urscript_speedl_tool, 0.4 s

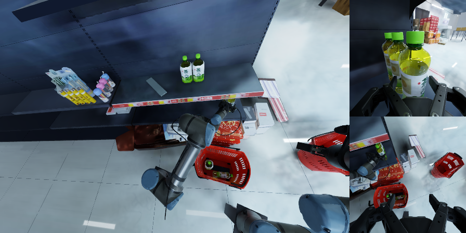R 459 574 134, 18 89 41, 92 0 -40, 87. L 346 955 680, 61 32 72, 77 -4 -64, 84. Camera 1596, -16 84 52, 98 19 0

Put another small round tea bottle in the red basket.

speedl(in_tool([0.000, 0.000, 0.000, 0.00, 0.00, 0.00]), a=5) # right
rq_move(0) # right
speedl(in_tool([0.002, -0.001, 0.001, 0.00, 0.00, 0.00]), a=5) # left
rq_move(132) # left
